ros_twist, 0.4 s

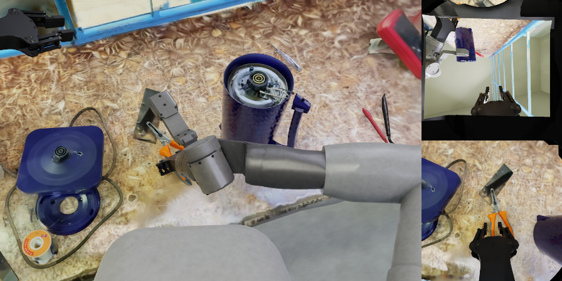R 443 70 25, 48 30 -82, 54 -84 1, 33. L 510 233 333, 52 -78 -34, 84 55 0, 29. Camera 19 6 803, 52 -2 -85, 0 -100 3

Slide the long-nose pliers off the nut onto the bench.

right_twist: {linear: {x: 0.000, y: -0.001, z: -0.016}, angular: {x: 0.00, y: 0.00, z: 0.00}}
right_gripper: {position: 0.032}
left_twist: {linear: {x: 0.000, y: 0.000, z: 0.000}, angular: {x: 0.00, y: 0.00, z: 0.00}}
left_gripper: {position: 0.030}
